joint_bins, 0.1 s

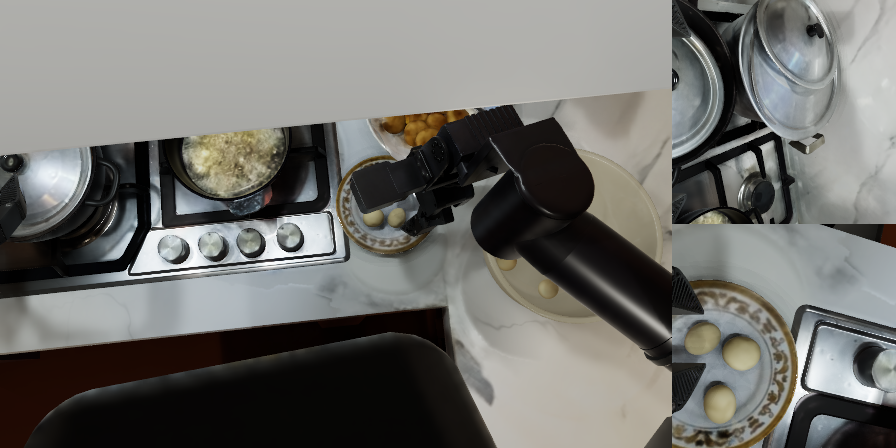R joints -13 -40 40 -113 40 29 84, 326 -156 50, -6 20 -98, 97 26 0, 37. L joints 19 8 29 -153 -14 70 -55, 377 340 259, 79 -20 -57, -25 -97 0, 103. Camera 142 -36 874, 21 -2 -98, -10 -99 0

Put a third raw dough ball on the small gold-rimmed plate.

112 120 130 117 118 139 141 91 128 128 128 128 128 128 128 255
